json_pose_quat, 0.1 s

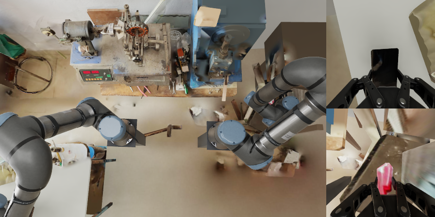R 209 -652 57, 14 -16 -98, 8 -98 18, 46. L -428 766 290, 0 0 -100, 99 -12 0, 77. Camera -113 -9 1434, 21 5 -98, 4 -100 -4
{"right": {"position": [0.209, -0.652, 0.057], "rotation": [0.086, 0.993, 0.044, 0.068], "gripper": 0.046}, "left": {"position": [-0.428, 0.766, 0.290], "rotation": [0.000, 0.750, 0.662, 0.001], "gripper": 0.077}}

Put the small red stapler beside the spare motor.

{"right": {"position": [0.207, -0.671, 0.043], "rotation": [0.085, 0.993, 0.045, 0.069], "gripper": 0.006}, "left": {"gripper": 0.037}}
